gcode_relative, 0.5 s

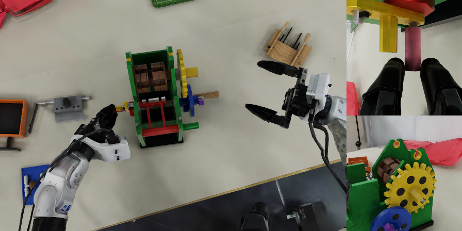R 317 -174 207, 55 83 11, 83 -55 -1, 81. L 382 105 66, 67 -61 -43, -50 6 -87, 10. Camera 149 32 835, 24 -7 -97, -27 -96 0

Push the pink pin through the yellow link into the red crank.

T1 G91 G1 X0.0 Y0.0 Z0.0 A0.0 B0.0 C0.0 S81.2
T2 G91 G1 X0.0 Y-3.3 Z0.5 A-0.3 B0.4 C-0.2 S0.0
